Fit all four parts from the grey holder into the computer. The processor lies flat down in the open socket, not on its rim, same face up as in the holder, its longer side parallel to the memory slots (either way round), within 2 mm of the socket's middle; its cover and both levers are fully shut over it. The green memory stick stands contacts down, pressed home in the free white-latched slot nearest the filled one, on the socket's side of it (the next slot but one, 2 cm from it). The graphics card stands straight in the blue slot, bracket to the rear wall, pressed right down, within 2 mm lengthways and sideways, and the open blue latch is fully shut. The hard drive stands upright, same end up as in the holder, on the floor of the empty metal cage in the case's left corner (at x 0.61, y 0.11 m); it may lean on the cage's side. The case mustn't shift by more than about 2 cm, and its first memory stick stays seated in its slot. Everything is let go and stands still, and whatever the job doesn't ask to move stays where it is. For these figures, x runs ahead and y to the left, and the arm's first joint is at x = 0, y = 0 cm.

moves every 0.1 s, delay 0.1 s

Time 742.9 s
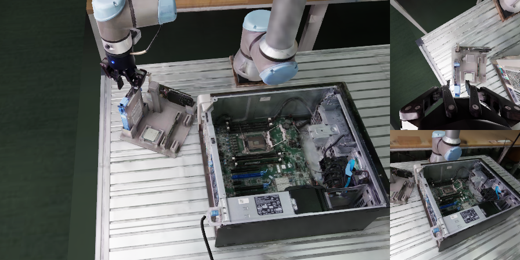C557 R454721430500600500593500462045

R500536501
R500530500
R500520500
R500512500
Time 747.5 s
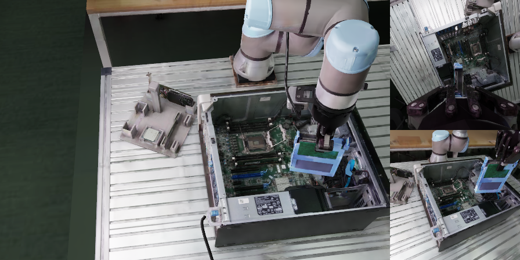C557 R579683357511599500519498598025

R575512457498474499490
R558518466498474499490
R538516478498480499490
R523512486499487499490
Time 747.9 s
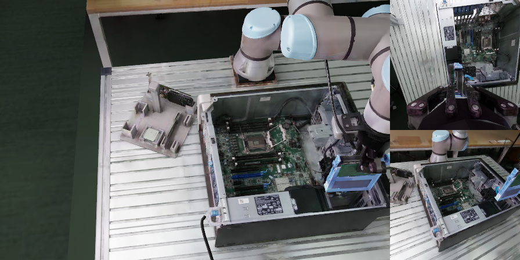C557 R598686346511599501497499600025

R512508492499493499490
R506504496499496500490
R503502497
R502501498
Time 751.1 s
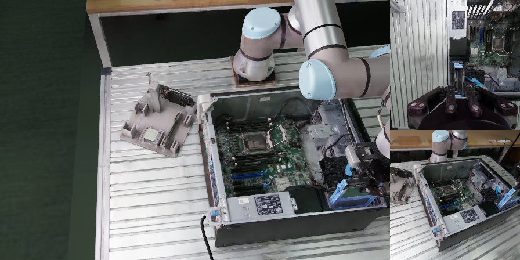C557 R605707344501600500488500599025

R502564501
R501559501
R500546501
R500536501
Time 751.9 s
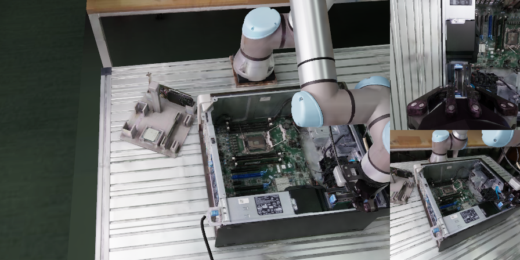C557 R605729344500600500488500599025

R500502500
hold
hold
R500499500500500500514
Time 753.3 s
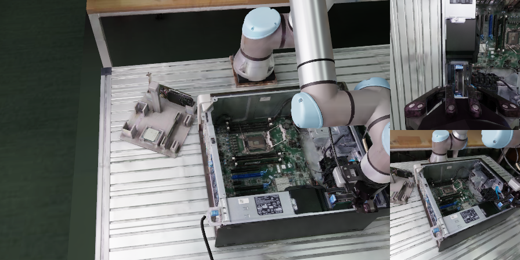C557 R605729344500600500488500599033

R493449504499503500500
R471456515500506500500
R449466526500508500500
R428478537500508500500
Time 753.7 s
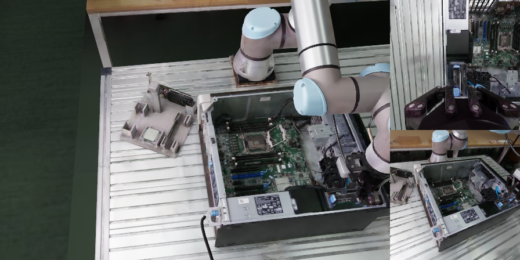C557 R603718345500600500490500599033

R414488546500508500500
R406494550500507500506
R402497553500507500506
R401499554500508500507
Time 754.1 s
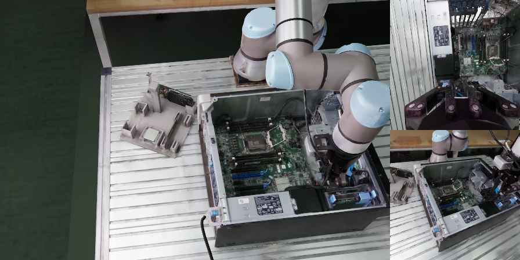C557 R584714355500600500496500600033

R400500555500508500507
R400500555500509500505
R399501555500509500500
R399501555500509500505
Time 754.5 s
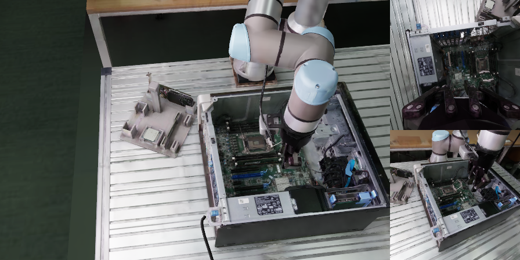C557 R560713367500600500503500600039

R399501555500509500500
R400501555500509500500
R400501555500509500500
R400501555500509500500
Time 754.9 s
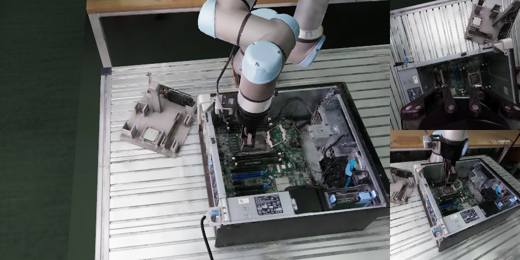C557 R535713380500600500510500599044

R400501556500509500500
R400501556500509500505
R400502556500509500505
R400507556500509500507
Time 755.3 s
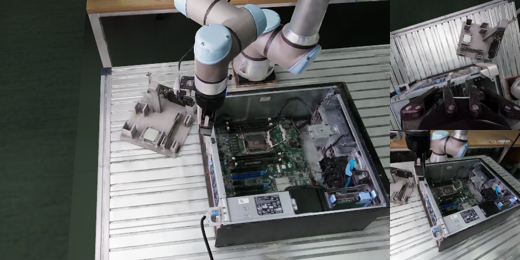C557 R511713393500600500518500598044

R400511555500509500507
R403525553500510500506
R407537550500511500500
R422556542500512500506
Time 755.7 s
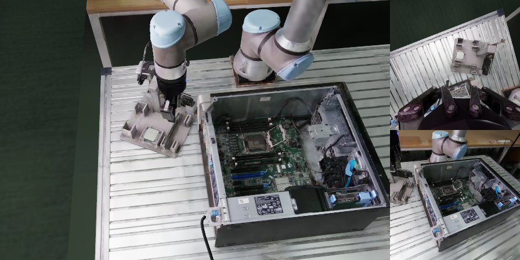C557 R487716405500600500525500597050

R438572535500512499505
R459575524500510499500
R475573516500508499500
R487555509500505500500
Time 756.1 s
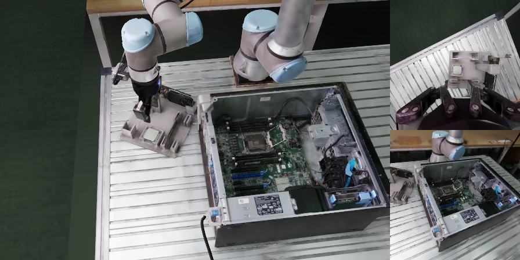C557 R471730414500600500534500594056

R494537505500503500500
R498521503
R500511502
R500506502
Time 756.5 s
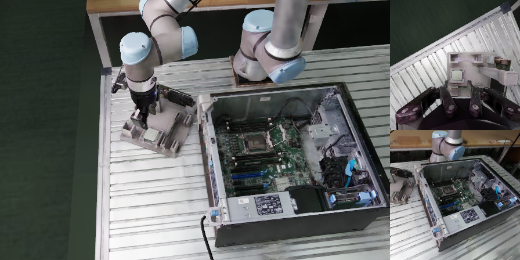C557 R468741415500600500537500593056

R500504501
R500502501
hold
hold
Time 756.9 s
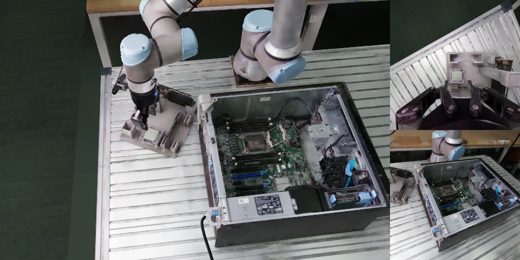C557 R468742415500600500537500593056

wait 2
R500511500
R500523500
R500539500
R500551500
R500552500
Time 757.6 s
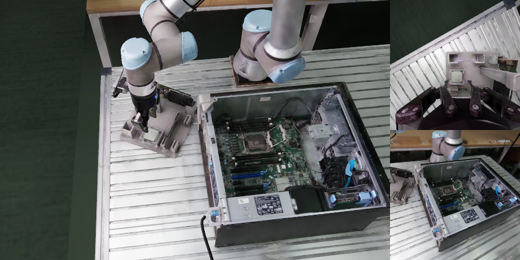C557 R468748416500600500537500593056

R500549500
R501538500
R501529500
R501518500
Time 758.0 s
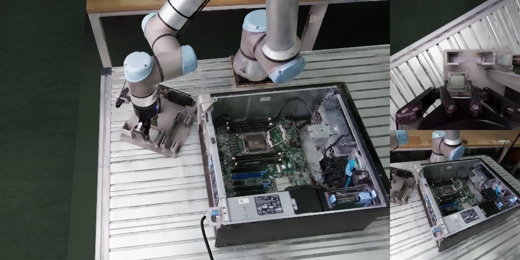C557 R468758416500600500537500593056

R500511500
R500506500
R500503499
R500501499500501500477
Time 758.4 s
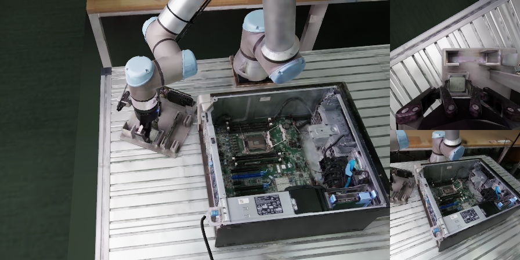C557 R468762416500600500537500593056

R500501499500501500477
R500500499500501500477
hold
R500500499500500500490
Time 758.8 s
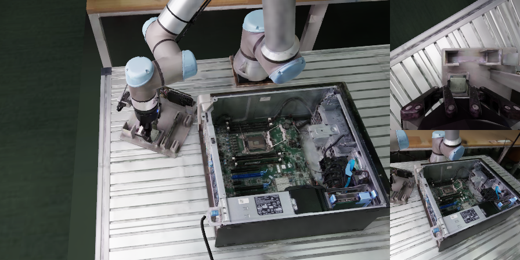C557 R468762416500600500538500592043

R500500500500500500490
R500500500500499500490
hold
R500486500
R500473500
R501450500500498500490
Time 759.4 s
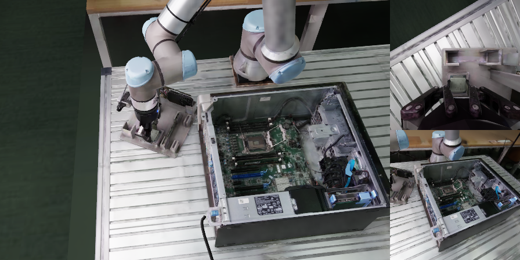C557 R468761416500600500538500593043

R501431499500496500490
R509415499500493500490
R516404498500490500490
R533402497500488500490
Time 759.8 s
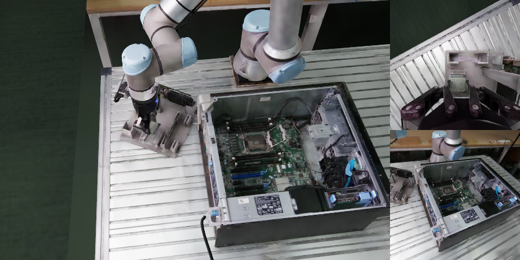C557 R469747415501600500535500594043

R547404495500487501490
R566417494500487501490
R581430492500486501490
R593449491500487500490
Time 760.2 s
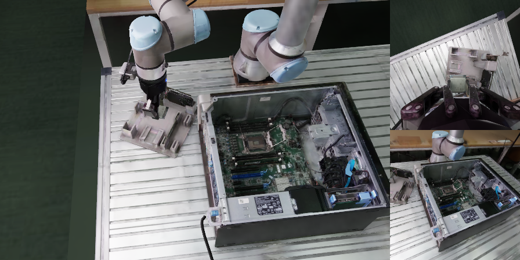C557 R481723414500600500523500597043

R602465490500487500490
R607480490500488500490
R610489490500489500490
R611498490500490500490
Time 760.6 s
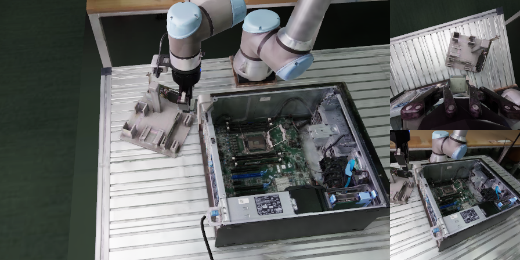C557 R506715411500600500513500599043

R611504490500490500490
R609516491500489500490
R607527491500488500490
R595546493500487500490
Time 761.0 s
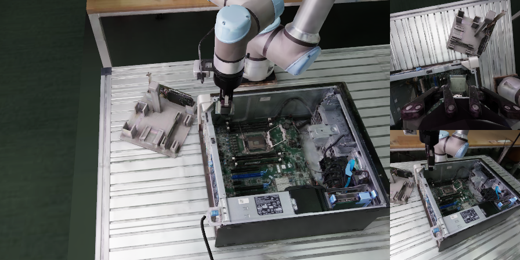C557 R529716408500600500505500600043

R583563493500486500490
R560578496500488500490
R541589498500489500490
R524585500500492500490
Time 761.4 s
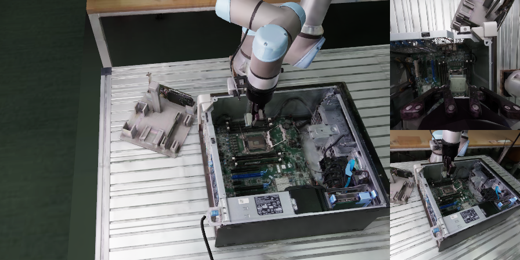C557 R549729406500600500494500600043

R513578501500495500490
R507555502
R503536502
R502519502
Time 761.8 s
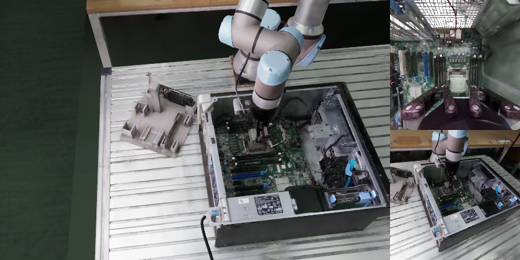C557 R553748406500600501489500599043

R501509501
R500504501
R500502500
hold
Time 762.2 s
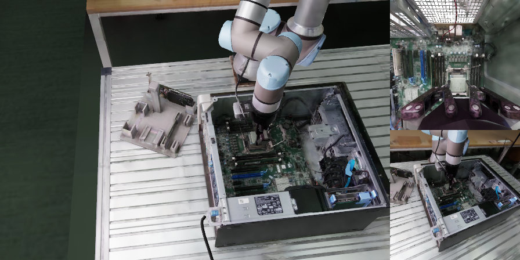C557 R554751406500600501488500599043

hold
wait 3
R500506501
R501512501
R501516501
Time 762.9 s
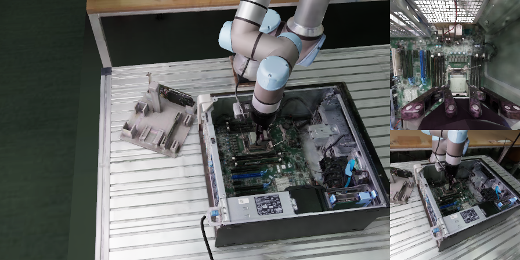C557 R554752406500600501488500599043

R501517501
R501516500
R500513500
R500509500
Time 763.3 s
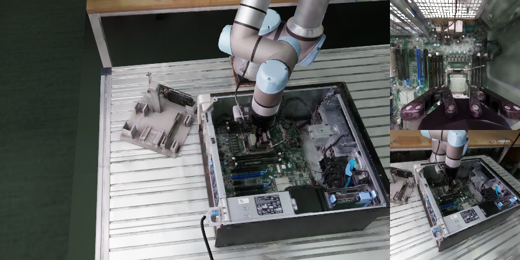C557 R554756406500600501488500599043

R500506500
R500504500
R500502500
hold
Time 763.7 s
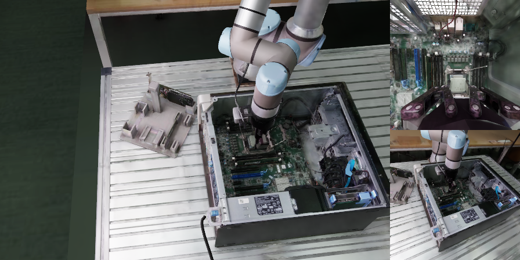C557 R554757406500600501489500599043

hold
hold
R500500500500500500514
hold
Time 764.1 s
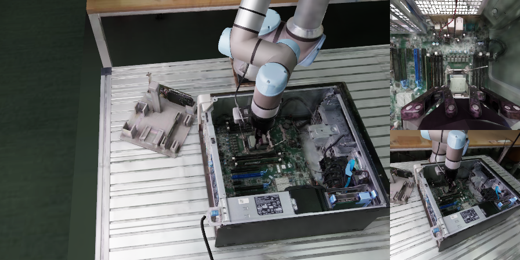C557 R554757406500600501489500599043

hold
hold
R500500500500500500496
R500500500500500500490
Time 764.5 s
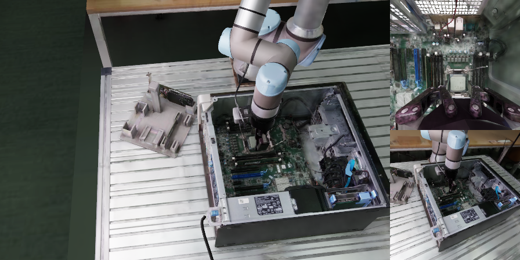C557 R554757406500600501489500599057

R500500500500500500490
R500500500500500500490
hold
hold
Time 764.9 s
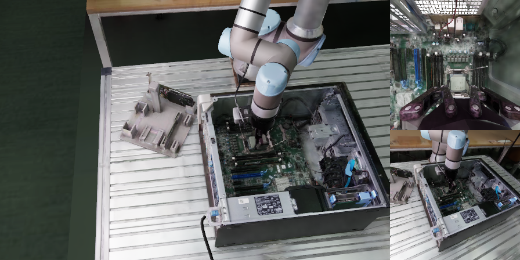C557 R554757406500600501489500599046

hold
R500488500
R500476500
R504457501499500500487
R508442501499500500487
R531446504499500500473
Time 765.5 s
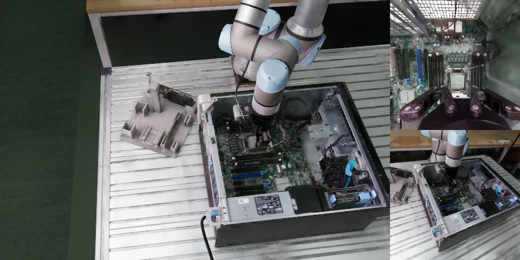C557 R554753407500600501488499599046

R553454506500500500473
R570471508500500500472
R580486509500500500475
R567505508500500501478
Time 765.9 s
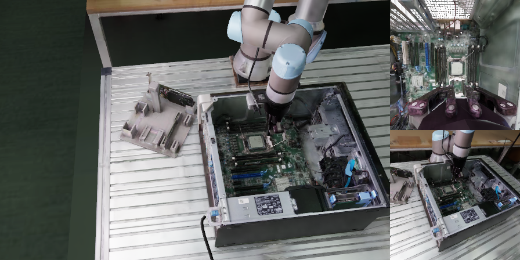C557 R567741408501600500488500599019

R551520506500500501481
R532521504500500501490
R518518503500501500492
R509511502
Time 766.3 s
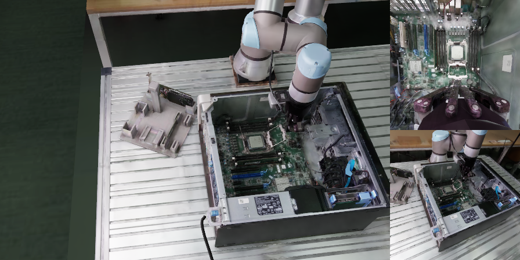C557 R578744409500600500488500599002

R504506501
R502503500
hold
hold
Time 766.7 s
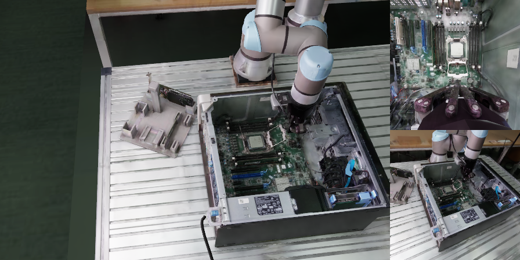C557 R580746410500600500489500599001

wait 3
R492498499
R484496499
R475492498
R469488497
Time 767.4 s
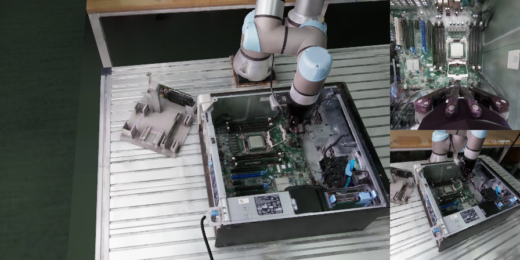C557 R579746409500600500489500599001

R463486496
R460485495
R457490494
R455496494
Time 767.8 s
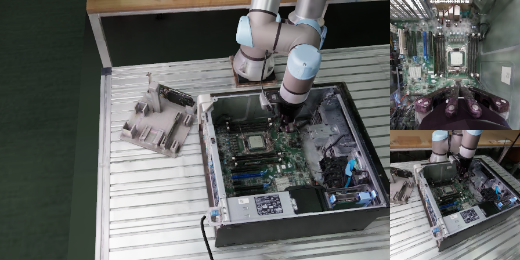C557 R570744409500600501489499599001

R455505494
R456512495
R460520495
R464526497
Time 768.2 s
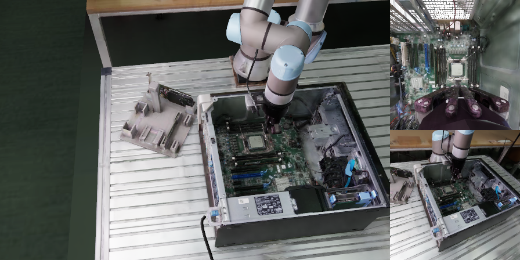C557 R560744407500600500489500599001

R468527497
R472527498
R475524498
R477521498
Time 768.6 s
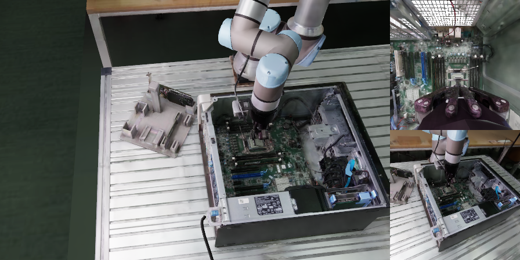C557 R552750406500600500489500599001

R482517498
R486515499
R491512499
R494510500
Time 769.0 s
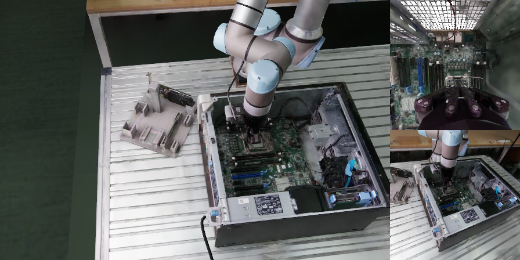C557 R548755406500600500489500599001

R496507500
R498504500
R499502500
hold
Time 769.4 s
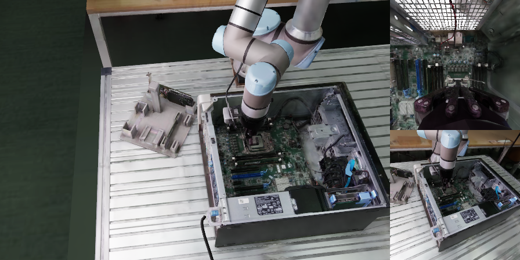C557 R547756406500600500489500599001

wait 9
R497490501
R495479501
R483469500
R470460496
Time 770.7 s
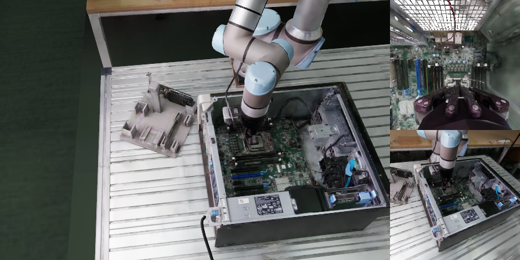C557 R546755406500600501489499599001

R463466496
R460474495
R469484497500500500514
R478491498500500500514
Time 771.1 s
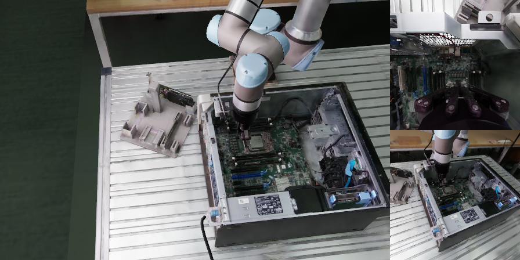C557 R539747405500600501489500599001

R487495499500500500531
R493498499500500500531
R496499499500500500537
R498500499500500500534
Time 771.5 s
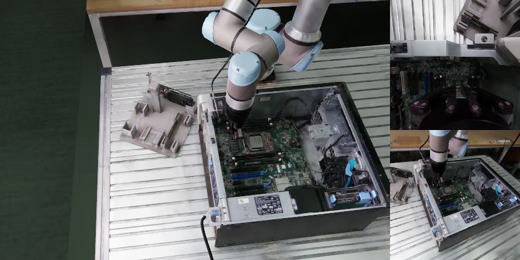C557 R535746405500600500489500599021

R499500500500500500539
R501501500500500500534
R501500500500500500522
R501500500500500500517
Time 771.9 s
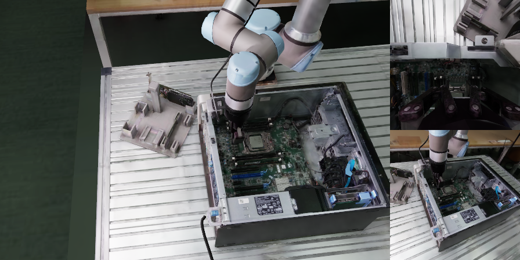C557 R535746404500600501489500599055

R501500500500500500505
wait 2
R511499501
R520498502
R529498503
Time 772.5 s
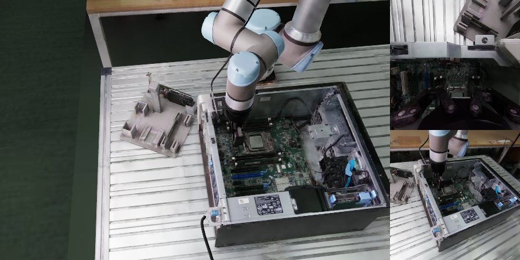C557 R536746404500600501489500599066

R535499504
R537503505
R538507505
R536514505
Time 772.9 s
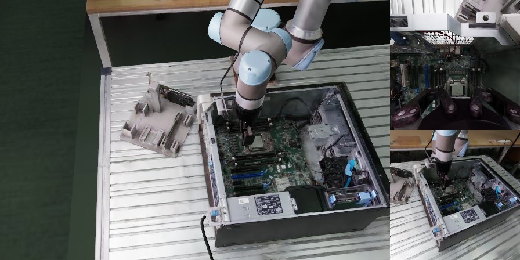C557 R543746405500600501489499599066

R534519504
R528523504
R524526503
R518525503
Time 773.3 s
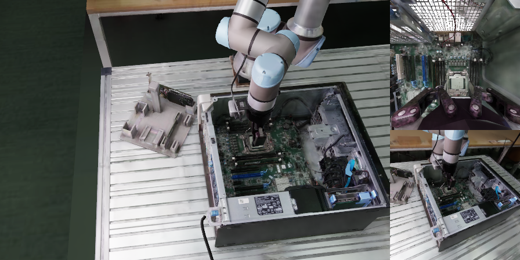C557 R551749406500600500489500599066

R513524502
R508521502
R504518501
R502514501
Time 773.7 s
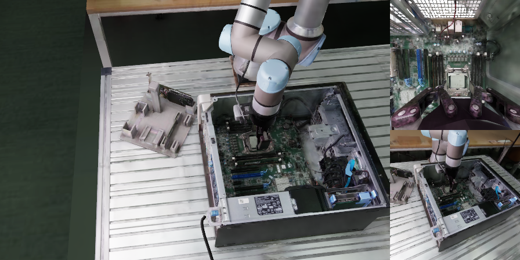C557 R554755407500600500489500599066

R501511501
R500508501
R500505500
R500503500
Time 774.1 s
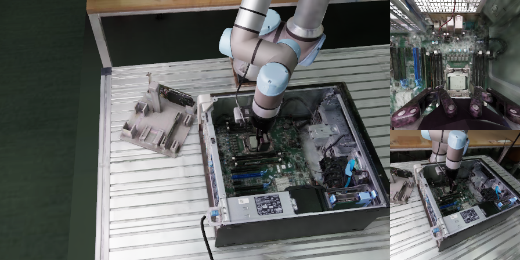C557 R555758407500600500489500599066

hold
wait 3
R500487501
R500474501
R500454501501507502500
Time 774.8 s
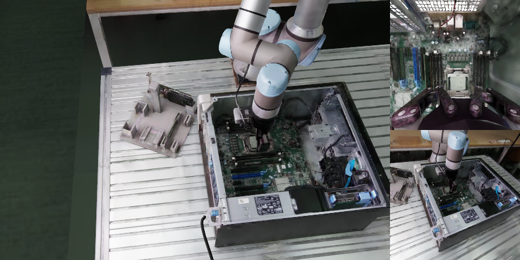C557 R555757407501600501489499599066

R498437500503515503500
R492420501506527506492
R487408503508537507492
R473403506510546509486
